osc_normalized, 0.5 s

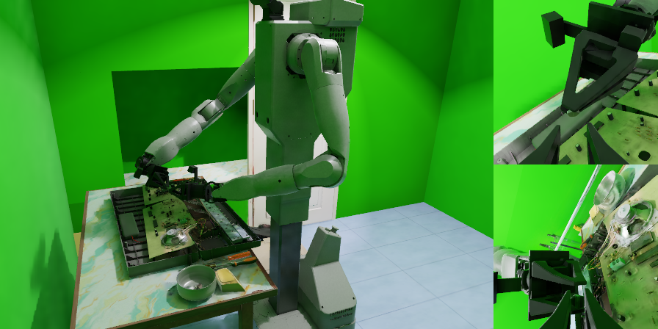R 570 10 187, -27 95 -17, 47 -2 -88, 12. L 544 33 176, 81 -59 -7, -58 -76 -29, 22. Base. Camera 743 1428 791, -33 -88 -34, -94 35 0

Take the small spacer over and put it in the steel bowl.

[0.000, 0.000, 0.000, 0.000, 0.000, 0.000, 0.81, 0.074, -0.059, 0.010, -0.004, -0.004, -0.001, 0.51, 0.000, 0.000, 0.000]
